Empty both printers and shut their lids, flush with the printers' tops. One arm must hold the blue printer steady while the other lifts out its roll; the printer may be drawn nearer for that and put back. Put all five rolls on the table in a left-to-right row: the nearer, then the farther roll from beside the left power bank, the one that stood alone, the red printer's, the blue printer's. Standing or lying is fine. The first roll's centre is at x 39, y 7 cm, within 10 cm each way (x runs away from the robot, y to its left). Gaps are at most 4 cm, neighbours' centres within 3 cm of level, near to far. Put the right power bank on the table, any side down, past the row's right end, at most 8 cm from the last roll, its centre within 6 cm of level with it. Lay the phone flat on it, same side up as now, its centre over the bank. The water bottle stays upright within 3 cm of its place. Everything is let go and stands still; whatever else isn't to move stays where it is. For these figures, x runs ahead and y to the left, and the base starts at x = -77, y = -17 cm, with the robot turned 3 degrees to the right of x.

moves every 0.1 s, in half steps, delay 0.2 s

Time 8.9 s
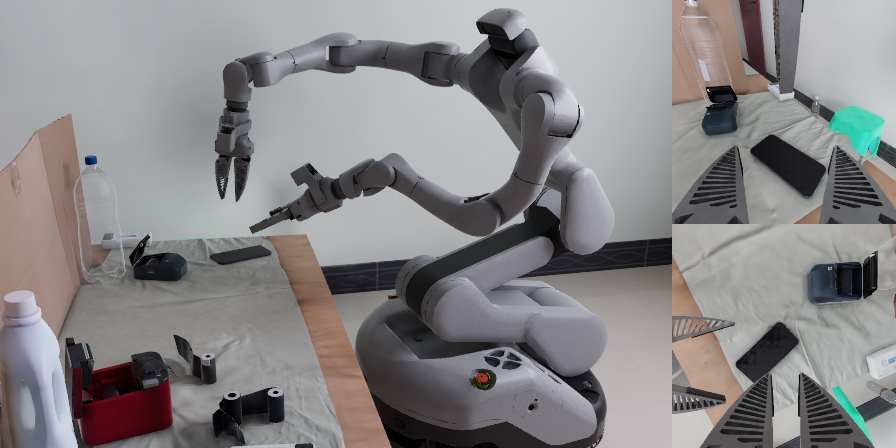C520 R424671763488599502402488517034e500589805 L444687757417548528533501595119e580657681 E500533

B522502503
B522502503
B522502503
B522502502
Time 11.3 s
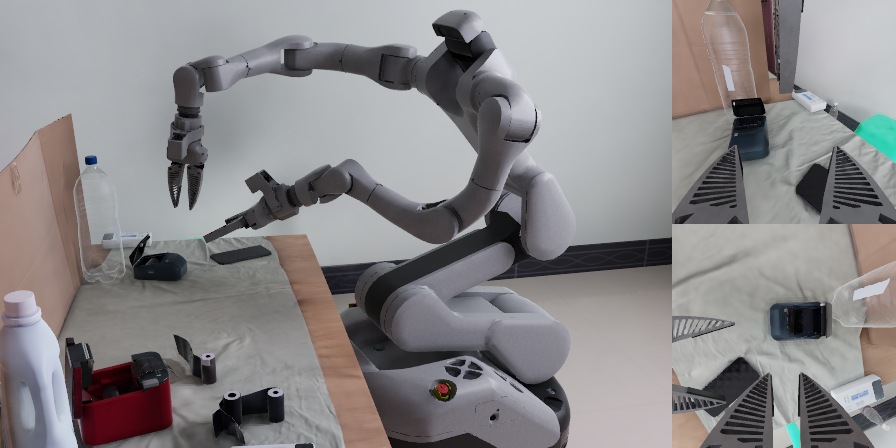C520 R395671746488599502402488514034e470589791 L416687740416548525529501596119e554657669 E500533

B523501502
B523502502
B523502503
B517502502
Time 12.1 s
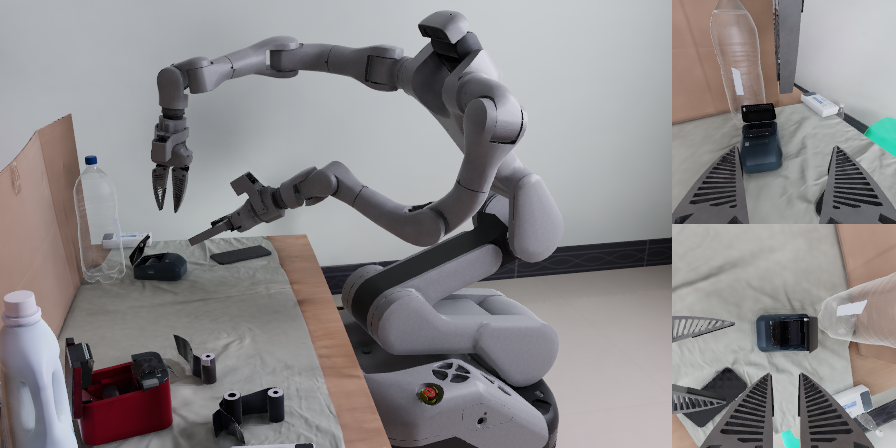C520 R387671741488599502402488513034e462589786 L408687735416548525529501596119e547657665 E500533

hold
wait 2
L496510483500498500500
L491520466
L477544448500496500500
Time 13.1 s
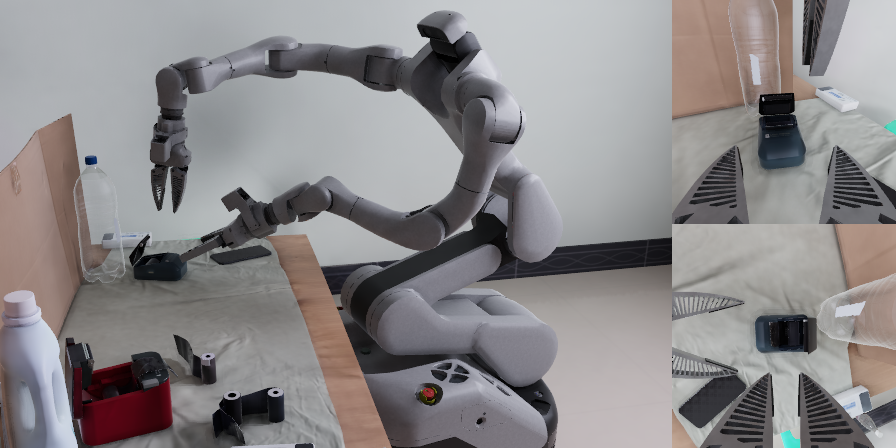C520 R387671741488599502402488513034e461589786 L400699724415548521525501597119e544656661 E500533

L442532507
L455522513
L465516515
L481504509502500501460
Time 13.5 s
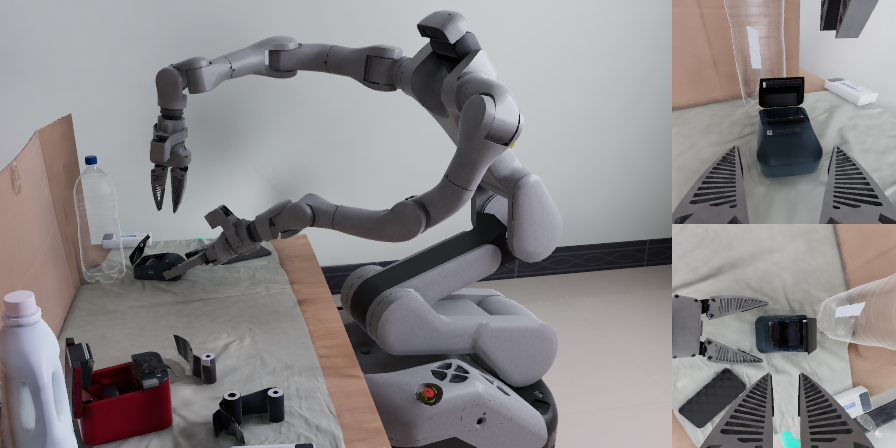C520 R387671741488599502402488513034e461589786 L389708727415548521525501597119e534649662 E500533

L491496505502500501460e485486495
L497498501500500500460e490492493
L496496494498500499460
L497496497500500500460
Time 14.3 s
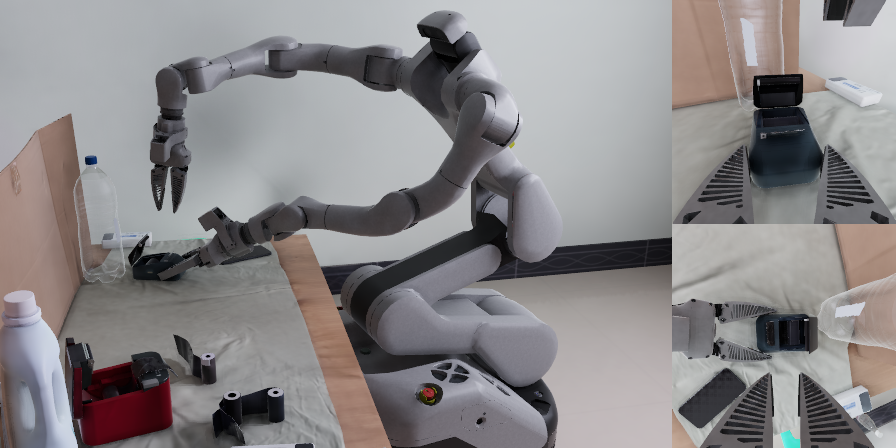C520 R387671741488599502402488513034e461590785 L388709727415548522525501597099e530646663 E500533

R495516482
R489532467
R485558441500496500500
R482578427e486528428
R489590445e493532442
R488586473500496500500
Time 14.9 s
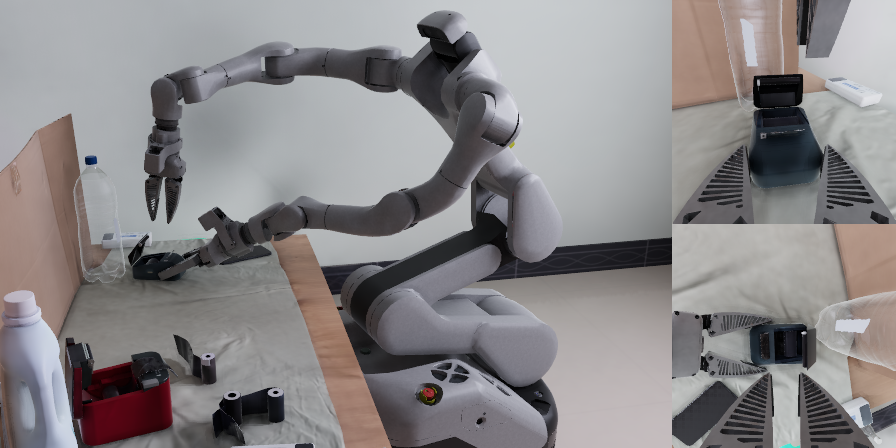C520 R383683730487599502402487512034e459595776 L388709727415548522525501597099e530646663 E500533

R484566491
R477540497
R472526499
R472526499
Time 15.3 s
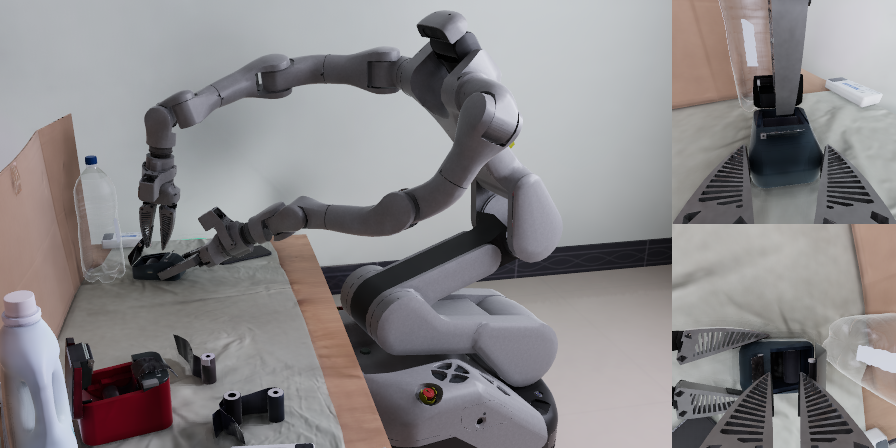C520 R379694729488599502401487511034e458600768 L388709727415548522525501597099e530646663 E500533

R486538498
R497552497
R501554498
R503552497
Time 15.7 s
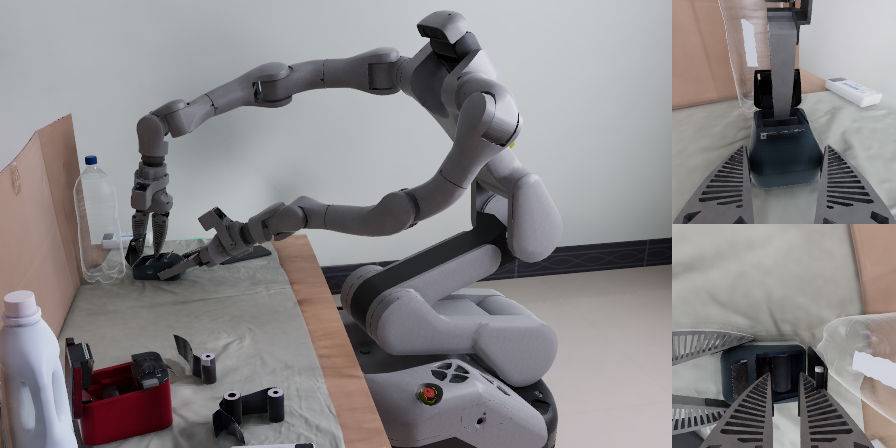C520 R375701729487599502401487511034e459605762 L388709727415548522525501597099e530646663 E500533

R504530495500500500466
R504512495500500500466
R502504495498500499474
R502504495498500499474
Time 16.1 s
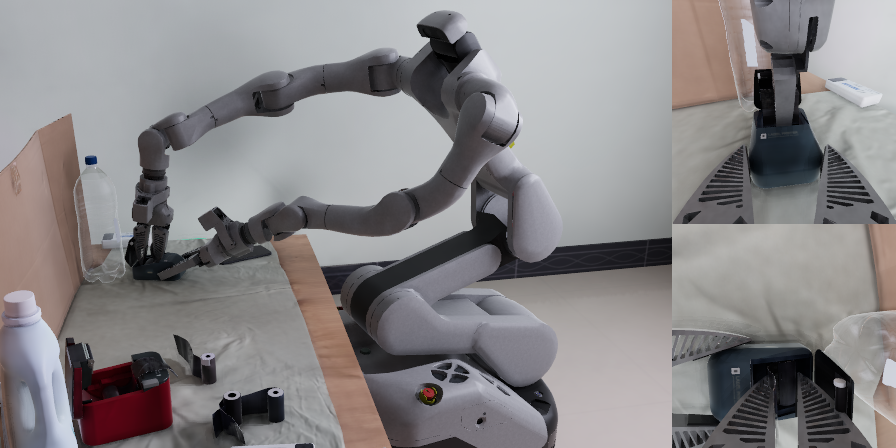C520 R375707729487599502401487511026e460608760 L388709727415548522525501597099e530646663 E500533

R504504495498500499474
R504504495
R504504495
R504504495
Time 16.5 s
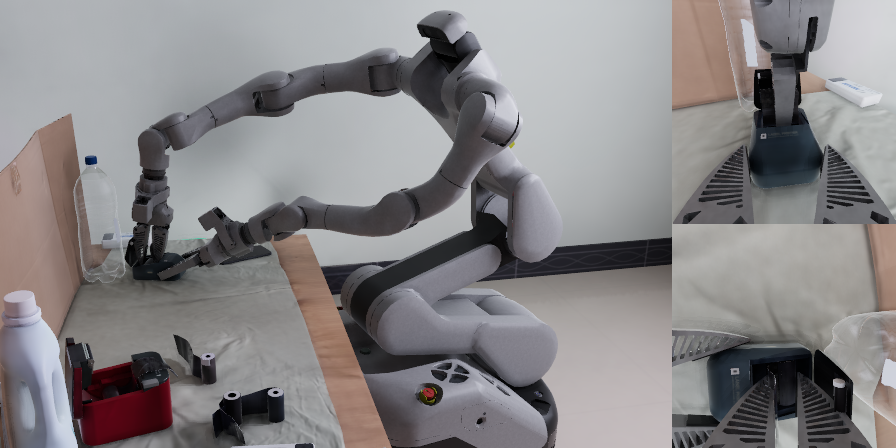C520 R375707729487599502401487511026e460608760 L388709727415548522525501597099e530646663 E500533

R504504495
R503504497
R503504497
R504504495
R504504495
R504504495
R504504495
R504504495
R504504495
R504504495
R506482496
R511458496
R513420490500498500490
R515396485500496500490
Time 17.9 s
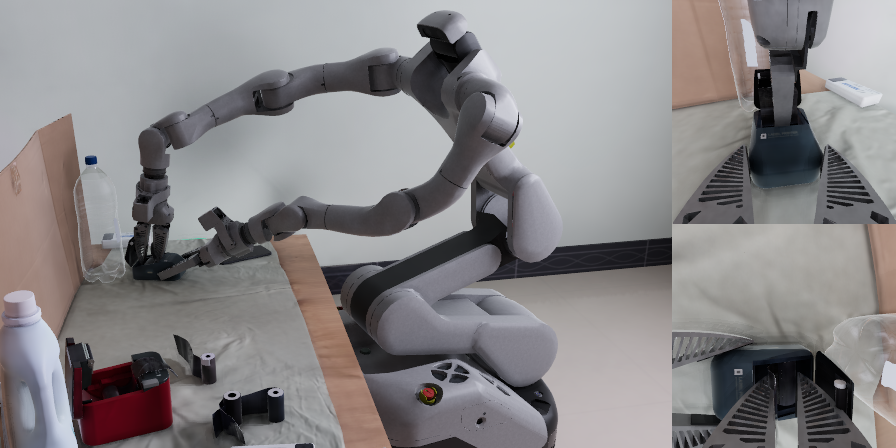C520 R376701728487599501401487510026e459604763 L388709727415548522525501597099e530645662 E500533

R517422442499484506490 Le490490489
R521460404500474511490 Le488490488
R529490386500468511490 L494498484
R527500379498468510490 L498500495
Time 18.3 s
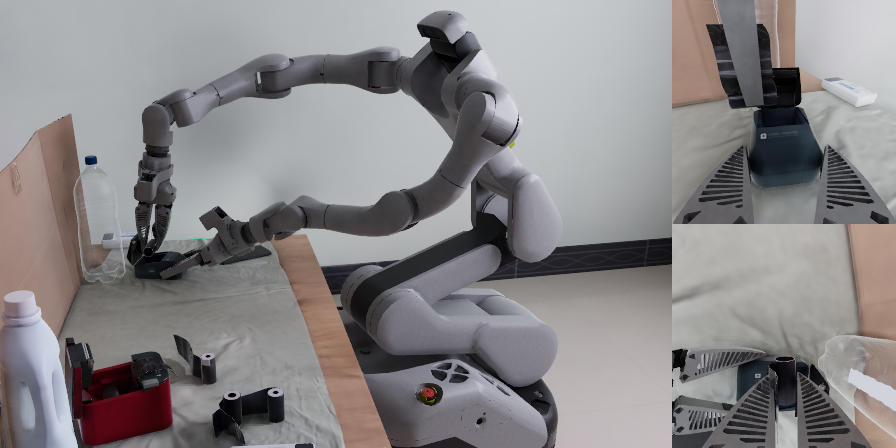C520 R380690717485599499401485500026e458598765 L388708728415548522525501597099e529645662 E500533

R529502375497466512490
R532506374497466512490
R532506372498466510490 L500504500500500500522
R533506370498464510490 L501502498500498500522e487488490
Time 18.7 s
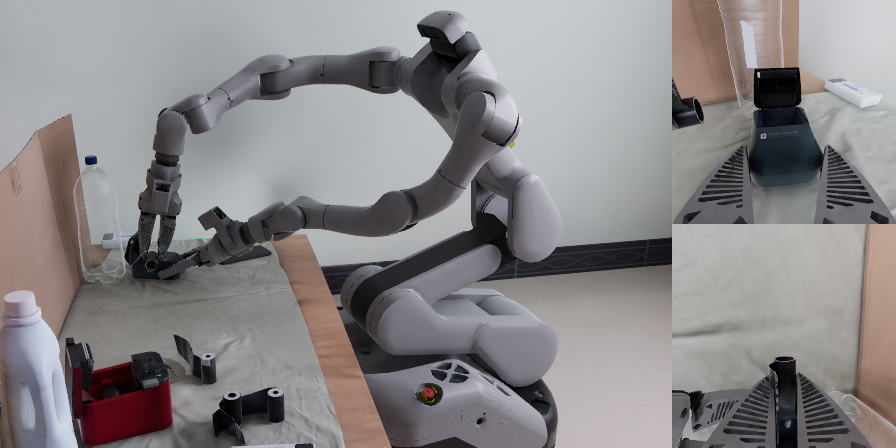C520 R386690693477597494405477478026e458599759 L388708728415548522525501597099e529644661 E500533

R532518374498466510490 L501502498500498500520e488488488
R530532382498468510490 L496500489498500499505
R522562425499480506490 L519486495
R515588467502490501490 L540470494
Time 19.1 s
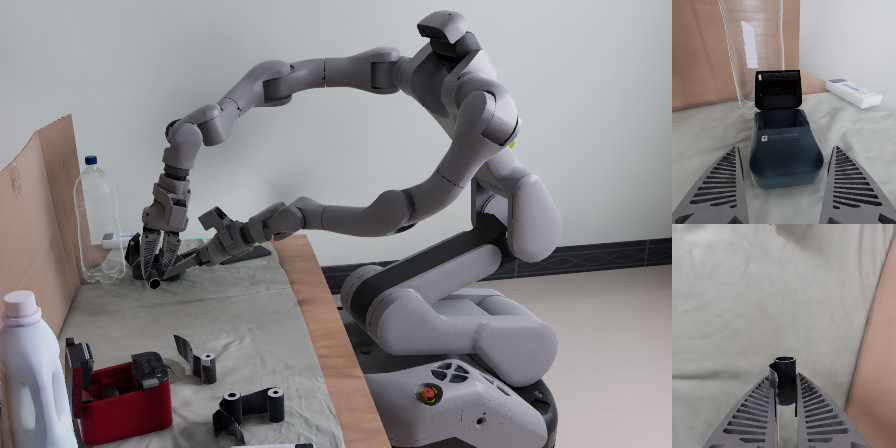C520 R391692668473595486415469457026e460602749 L387708727415547521525501597119e529644658 E500533

R507580494 L560462487
R507558499 L574460485
R504530502 L583460460501494498500
R501512503 L590466439502488496500
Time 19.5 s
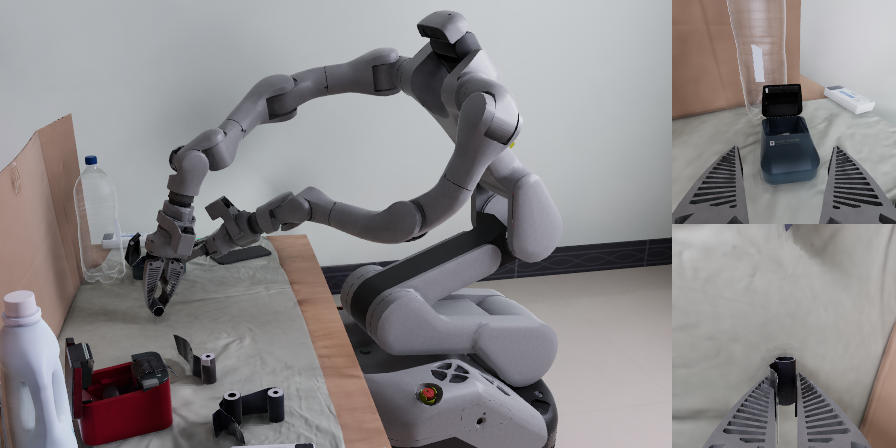C520 R393706664473595485417469454026e463609743 L397696722414546520523501597119e538651652 E500533

R499504502499500502514 L584488415501480494500
R499504502499500502512 L572504401501476494500
R499504506500500500511 L566514396503476493500
R498502504 L563514397503476493500
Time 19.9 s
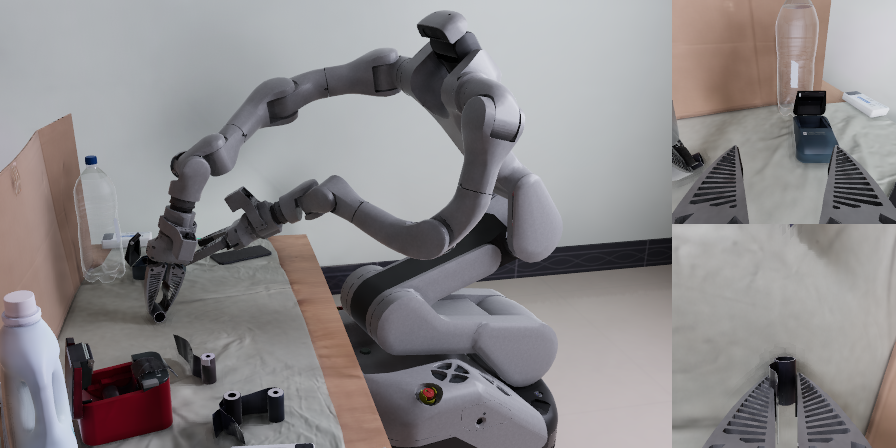C520 R393707663473595485417469453034e463610743 L408690702412547506508502600119e551657646 E500533

R506478507 L562514399501476494500
R514454508 L561512402502476495500e566520505
R504418537501508503500 L561512402502476495491e563518510
R497398560498516504500 L560510404502476495491
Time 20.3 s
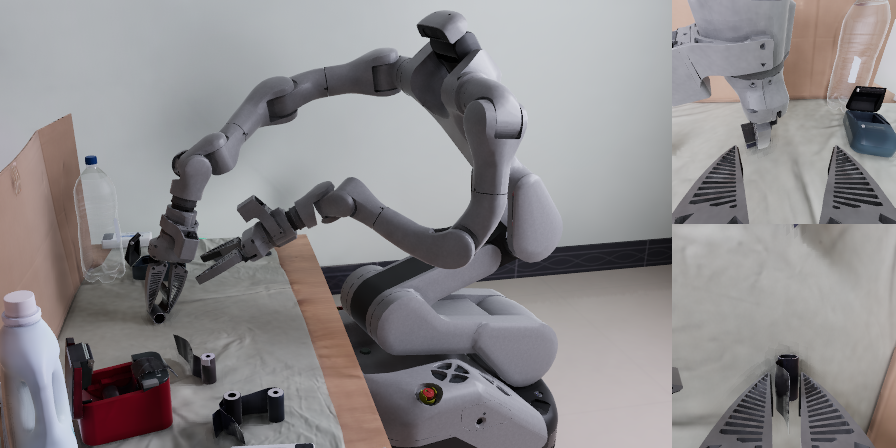C520 R395704665473595485417469453035e462607747 L418690674414549488487501599119e564662644 E500533

R471414590498528505489 L554506403504476495488
R451436612499536508489e492484568 L552506403504478495493
R445452620499538508486e498496565 L551506409504478495487
R447464625499538506492 L549506408504478495491e532508527
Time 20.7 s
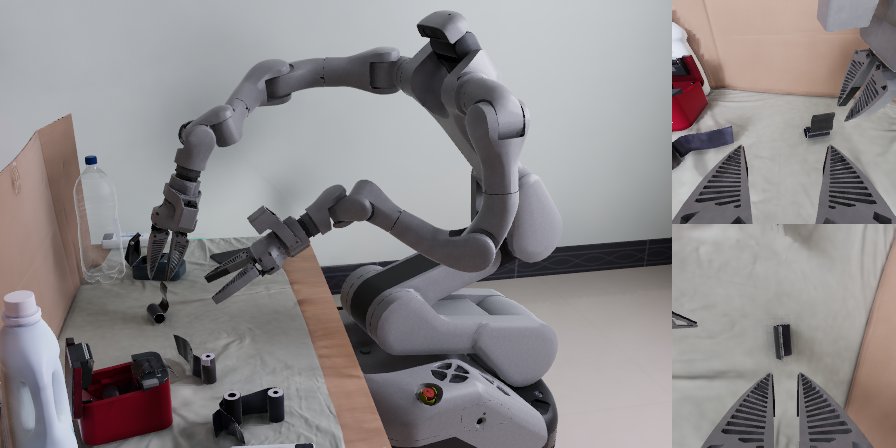C520 R390687681467594490412465467024e458600759 L429690646419551470466501594102e575664646 E500533

R445466624499538508489 L545504408506478496485e525508533
R444460622498538510493 L542502414506478496489
R447466619499536508495 L536498418505480498485
R447470614499532506500 L531496420504482500491
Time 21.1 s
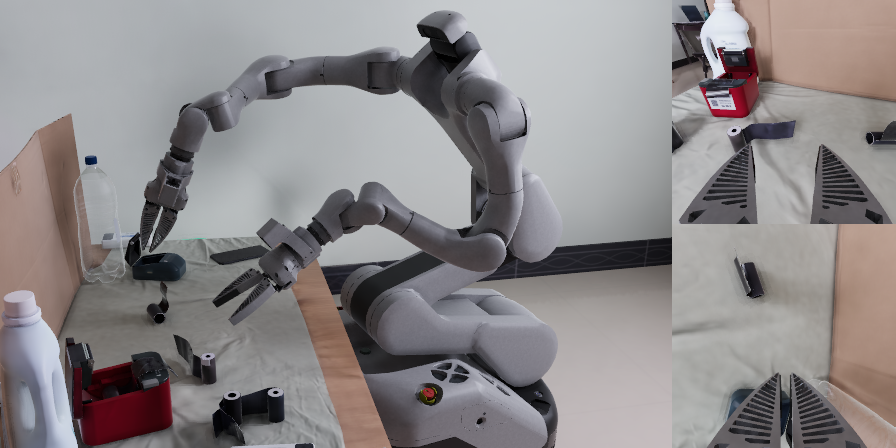C520 R379681706460592500409460491007e458599769 L440691620428554455448502585080e581665649 E500533

R447488601498520504496 L518498449504488500491
R445502589497510501500 L507496475503494499500e490502517
R450520578 L494496504e489502519
R456536575 L485494524504504502500
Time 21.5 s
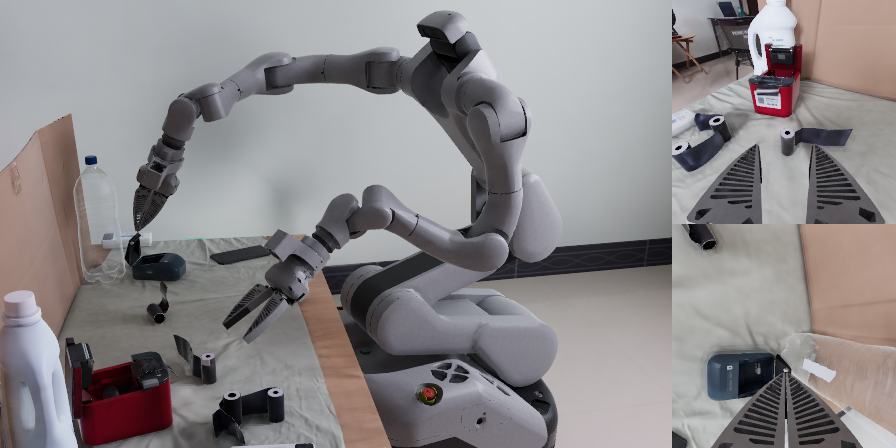C520 R368678726458590505410457505000e459599777 L448691601436555446437503578065e582665650 E500533

R476546550500504500500 L483492529503504503500
R492550529 L484492526503504503500
R500532509 L484492526503506503500
R504512502 L484492526501506503500
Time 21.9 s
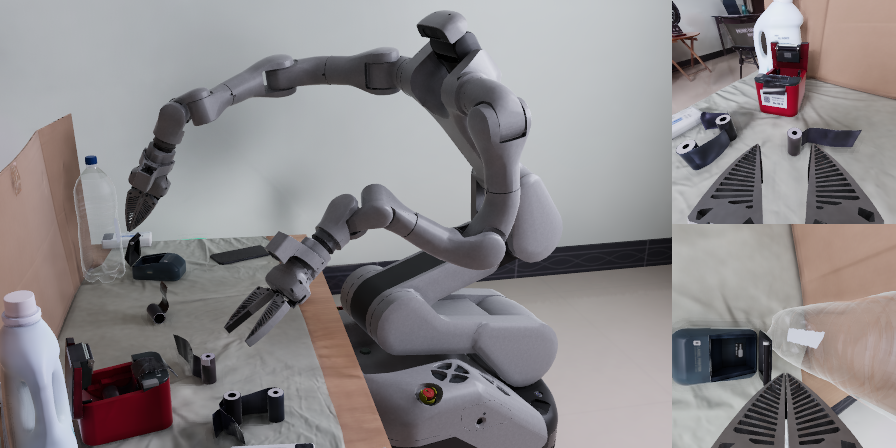C520 R362686737457590506410457507000e461601781 L448691601436555446436502577065e581666652 E500533

R500500496 L487494519
R501500494 L491496509
R501500494 L495498507
R501498492 L496500505
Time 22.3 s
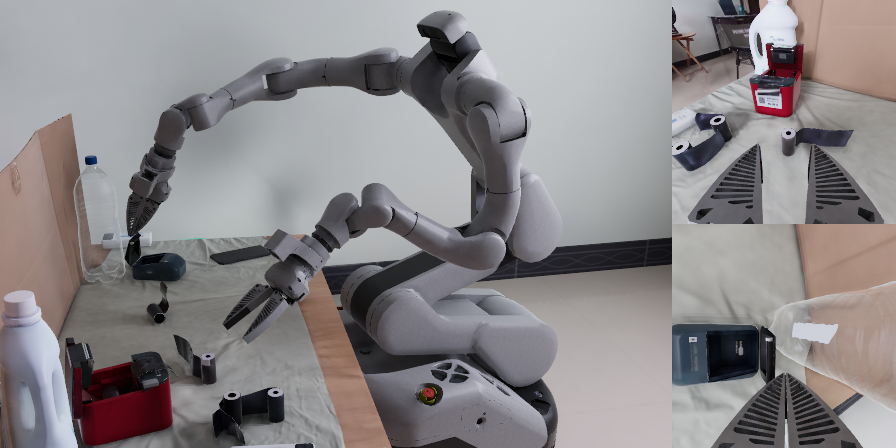C520 R362687738458590506410457507000e461603781 L447690604435555448438501578065e581666652 E500533

R502500495
hold
hold
hold
